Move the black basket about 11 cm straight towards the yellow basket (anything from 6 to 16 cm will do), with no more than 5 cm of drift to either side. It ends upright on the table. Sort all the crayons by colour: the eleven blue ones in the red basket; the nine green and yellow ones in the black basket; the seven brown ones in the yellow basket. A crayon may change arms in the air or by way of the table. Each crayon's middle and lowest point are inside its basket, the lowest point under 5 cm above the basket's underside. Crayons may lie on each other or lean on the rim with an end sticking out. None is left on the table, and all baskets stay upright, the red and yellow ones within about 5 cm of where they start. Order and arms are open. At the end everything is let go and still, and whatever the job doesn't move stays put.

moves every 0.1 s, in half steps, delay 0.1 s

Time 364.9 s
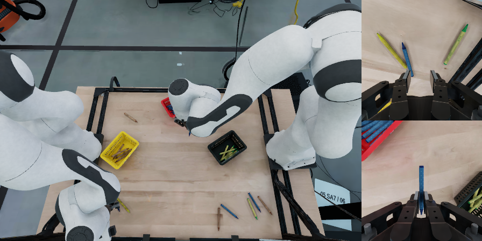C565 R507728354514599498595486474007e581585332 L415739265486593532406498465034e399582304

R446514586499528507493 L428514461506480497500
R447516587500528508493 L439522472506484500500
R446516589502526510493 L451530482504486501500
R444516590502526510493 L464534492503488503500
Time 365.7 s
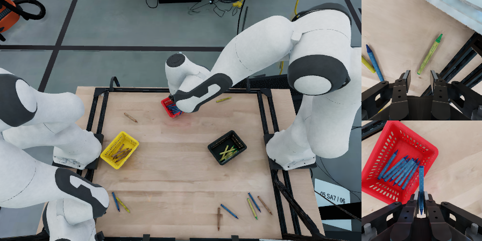C565 R498728380506600498587494451007e574590338 L405747262484593534410500457034e401586296

R445528593503524511493 L492518503
R452558570505520510493 L494514503
R461584546503518508493 L497512503
R467590524502514507493 L497510503
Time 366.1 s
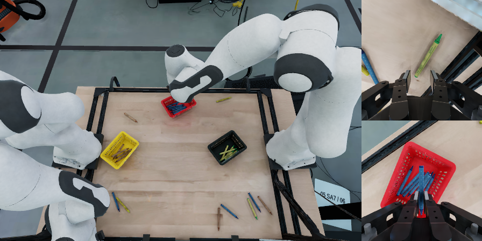C565 R495733391502600500582498442007e569594342 L404749262484593534410500457034e403587294

R471590508502508504493 L500506503
R472580504502504504493
R470556503500502506514
R472534504500502506511
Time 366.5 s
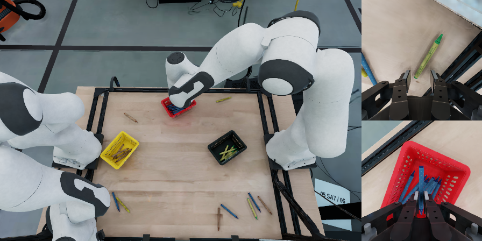C565 R495742391502600500581498441012e564599343 L404749262484593534410500457034e403588293

R473508505499502504510
R476488505
R478472504
R483462501
